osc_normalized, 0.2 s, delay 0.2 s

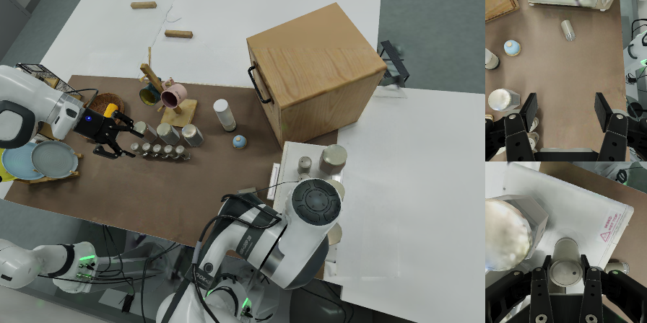R 332 -599 254, 4 2 -100, -31 95 1, 40. L 448 -81 355, -4 -55 -83, -100 -2 6, 68. Camera 246 -572 936, 31 23 -92, 20 -96 -17

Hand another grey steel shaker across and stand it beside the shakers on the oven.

[0.003, 0.001, -0.001, 0.000, 0.000, 0.000, 0.99, -0.005, 0.002, -0.002, 0.000, 0.000, 0.000, -0.55]
